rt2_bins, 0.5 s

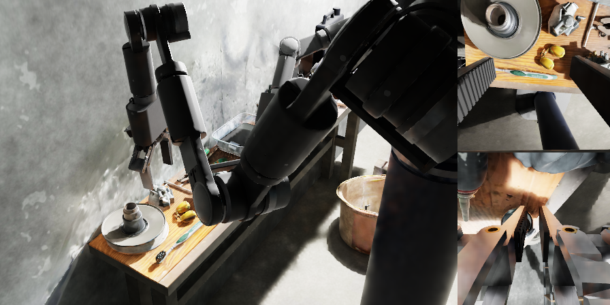R 416 -52 24, -17 69 -70, -97 -24 0, 13. L 491 248 147, 2 -11 -99, 17 -98 11, 74. Camera -120 886 774, 47 -69 -55, -83 -56 0

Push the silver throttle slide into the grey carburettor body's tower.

0 132 115 144 128 128 128 209 128 121 126 127 128 129 3
